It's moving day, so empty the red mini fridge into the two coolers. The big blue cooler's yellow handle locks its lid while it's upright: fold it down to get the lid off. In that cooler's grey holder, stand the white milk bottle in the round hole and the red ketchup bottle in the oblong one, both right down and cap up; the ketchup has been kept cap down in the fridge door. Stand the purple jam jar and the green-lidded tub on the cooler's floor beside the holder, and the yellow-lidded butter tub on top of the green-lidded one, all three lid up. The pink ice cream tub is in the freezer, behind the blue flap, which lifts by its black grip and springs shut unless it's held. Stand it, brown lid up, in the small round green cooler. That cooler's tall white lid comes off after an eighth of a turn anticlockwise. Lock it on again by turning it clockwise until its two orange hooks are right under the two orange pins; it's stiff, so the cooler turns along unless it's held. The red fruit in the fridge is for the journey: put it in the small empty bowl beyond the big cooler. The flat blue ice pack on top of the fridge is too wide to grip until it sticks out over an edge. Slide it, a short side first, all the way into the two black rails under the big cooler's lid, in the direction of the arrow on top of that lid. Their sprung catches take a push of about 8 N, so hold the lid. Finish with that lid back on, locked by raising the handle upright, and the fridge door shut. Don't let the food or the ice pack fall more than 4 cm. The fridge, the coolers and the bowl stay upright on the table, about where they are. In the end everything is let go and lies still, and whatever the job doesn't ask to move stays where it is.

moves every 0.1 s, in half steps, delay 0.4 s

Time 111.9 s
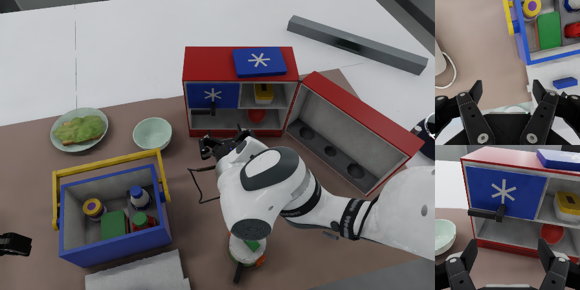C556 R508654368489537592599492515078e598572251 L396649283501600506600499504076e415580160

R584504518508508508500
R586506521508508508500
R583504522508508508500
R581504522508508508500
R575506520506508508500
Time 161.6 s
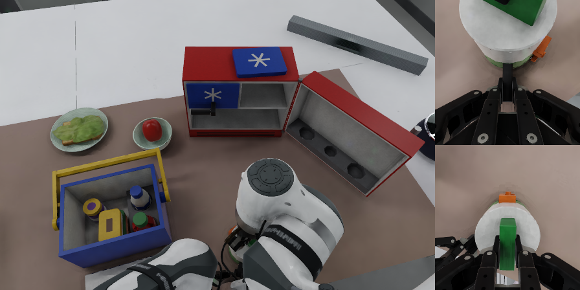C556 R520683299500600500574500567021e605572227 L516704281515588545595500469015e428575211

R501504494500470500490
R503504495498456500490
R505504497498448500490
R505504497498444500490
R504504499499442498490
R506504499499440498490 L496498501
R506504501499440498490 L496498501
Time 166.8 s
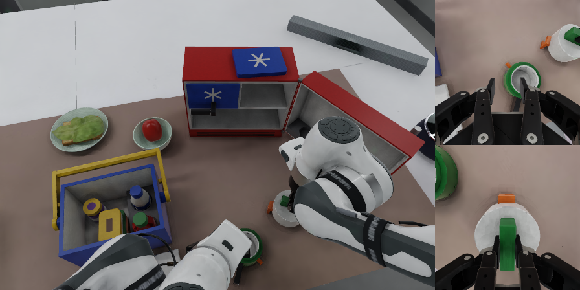C556 R553686324499600501531500595021e611572231 L505675298518587547598479501041e421573191

R502504507 L481492604487474476500
R502504507 L480492606488474474500
R502504507 L482496599488476474500
R502504507 L479498602488474472500
R502504507 L478498606488474472500
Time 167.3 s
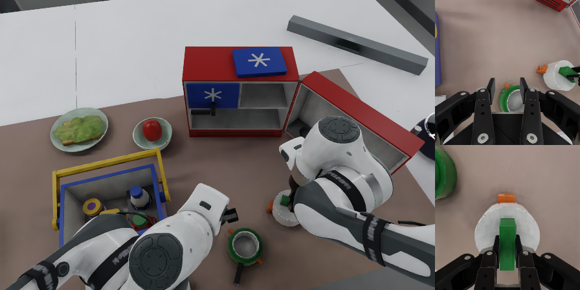C556 R553686325499600501531500595021e610572231 L500668312522586546592465520041e420572196

R502504507 L480500600490476475500
R502504507 L477500605490476473500
R502504507 L476500609491474471500
R502504507 L476504599492478473500
R502504507 L472506606494476474500
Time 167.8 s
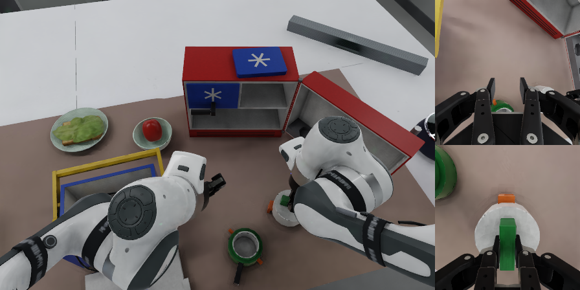C556 R553686325499600501531500595021e610572231 L496662326528584546580453538041e421573202

R502504507 L471506612493474469500
R502504507 L473508603494476474500
R502504507 L470510608494474472500
R502504507 L468510614493472469500
R502504507 L472514600494476474500
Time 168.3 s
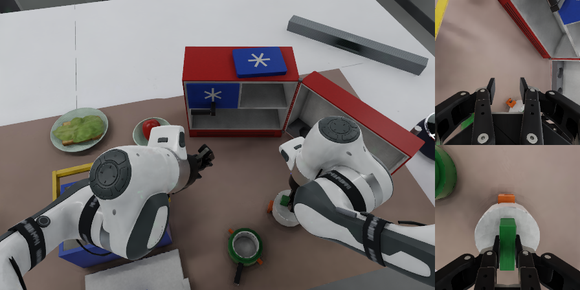C556 R553686325499600501531500595021e610572231 L492658339535581547563442552041e421574210

R502504507 L468514607494474472500
R502504507 L464512613495472468500
R502504507 L467516601496476474500
R502504507 L465518603496476474500
R502504507 L466520599496476472500
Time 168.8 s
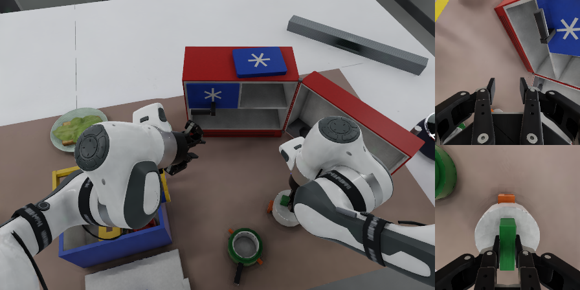C556 R553686325499600501531500595021e610572231 L489655353541577550543436563041e421576218

R502504507 L466520597496474472500
R502504507 L471526579498482481500
R502504507 L472526573500484484500
R502504507 L473526568499484485500
R502504507 L472526563499484485500
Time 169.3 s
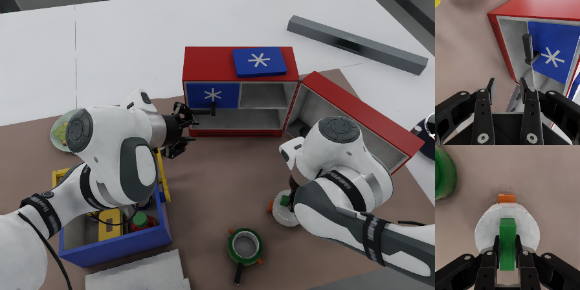C556 R553686325499600501531500595021e610572231 L485652365546571554521433571041e421578225

R502504507 L473526561499486487500
R502504507 L474528557499486487500
R502504507 L472528557499486487500
R502504507 L472528555499486487500
R502504507 L472528555498486489500
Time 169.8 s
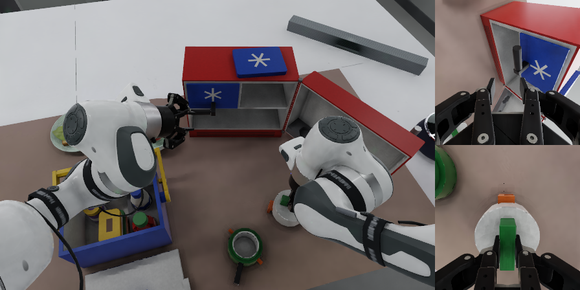C556 R553686325499600501531500595021e610572231 L484651371548568556511432572041e421580229

R502504507 L473530551498488491500
R502504507 L475530545500490492500
R502504507 L474532539499490494500
R502504507 L475532535499492496500
R502504507 L476532533499492496500
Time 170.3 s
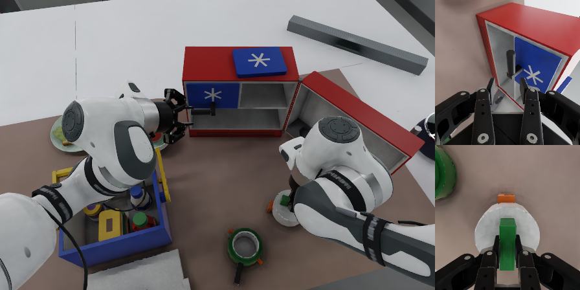C556 R553686325499600501531500595021e610572231 L483651375549565557505432573041e420582232

R502504507 L476532533499492496500
R502504507 L478530530500494498500
R502504507 L486524523
R502504507 L495512513
R502504507 L501500504
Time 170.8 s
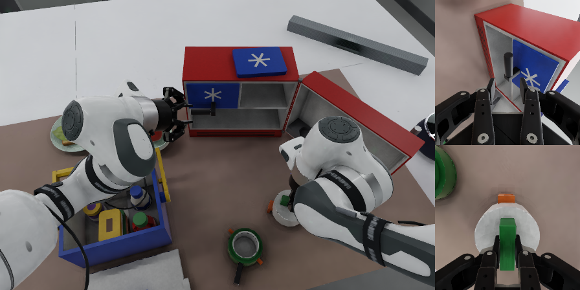C556 R553686325499600501531500595021e610572231 L482652377549565558501432574041e420583234

R502504507 L503494497
R503504505 L501492494
R503504505 L500494492
R503504505 L498498493
R503504505 L498498493
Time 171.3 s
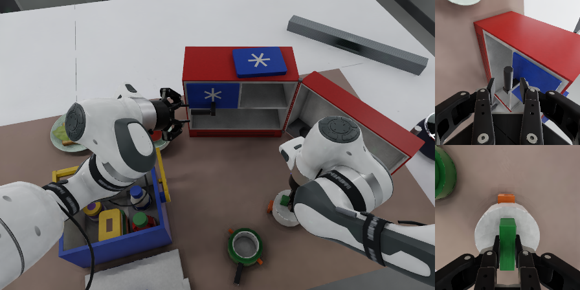C556 R553686325499600501531500595021e610572231 L480655381549564559500432574041e420585237

R503504505 L498498493
R503504505 L498498493
R503504505 L498498493
R503504505 L498500493
R503504505 L498502493
R503504505 L498504493
R503504505 L498504493
R503504505 L497502495
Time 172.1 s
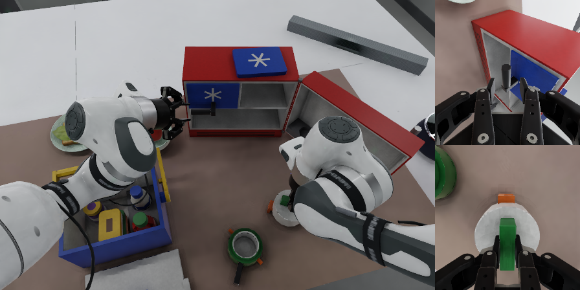C556 R553686325499600501531500595021e610572231 L481654381549564560500432573041e420585237

R503504505
R503504505
R503504505
R503504505
R503504505
